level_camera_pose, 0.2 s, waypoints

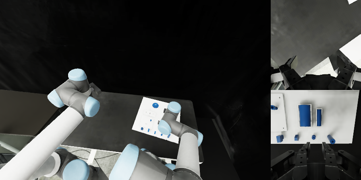R 248 860 431, 0 100 0, 95 0 -30, 27. L -273 657 472, 0 100 3, 71 2 -70, 85. Camera 964, 2 71 70, 100 -3 0
R562715358500600500595500470027 L432664368500600503571502430085

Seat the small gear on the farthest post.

R543714364500600500595500470027
